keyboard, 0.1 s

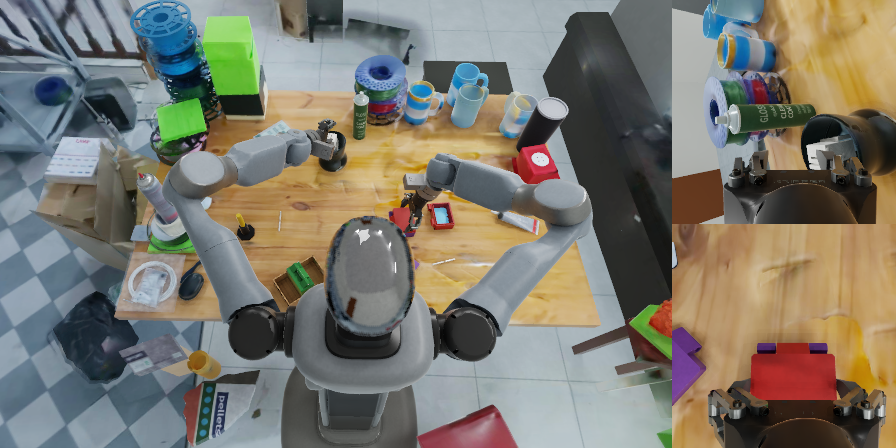R 224 1192 669, -25 97 -2, -6 0 100, 94. L -19 1041 944, 36 58 73, -25 82 -52, 57. Camera 1229, -1 88 48, 100 1 0

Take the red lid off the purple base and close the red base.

R> r3 x41
